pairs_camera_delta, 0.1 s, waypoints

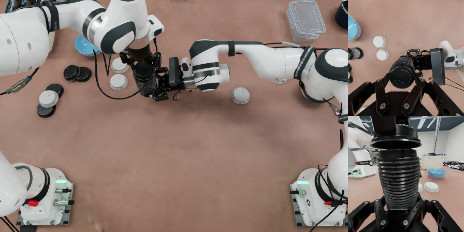R -124 -127 1074, -96 11 25, -1 -93 37, 84. L -115 -177 949, 1 36 93, 99 14 -7, 77. Camera 1034, -1 -36 -93

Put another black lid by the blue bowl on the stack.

R: position x=+0 y=+0 z=+0 rotation rx=+0.3 ry=-0.4 rz=-0.6 grip=-12 | L: position x=-1 y=+3 z=+7 rotation rx=+0.2 ry=+0.0 rz=-0.3 grip=-40
